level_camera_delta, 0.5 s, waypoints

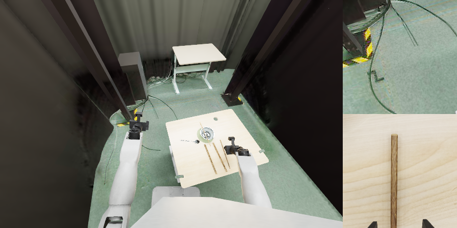R 490 940 300, -3 87 50, 100 -1 7, 34. L -234 725 432, -9 61 79, 99 15 0, 89. Base. Camera 999, 0 82 57, 100 -1 0

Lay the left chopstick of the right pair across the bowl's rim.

R491545459499499501501 L500500500 B500500500
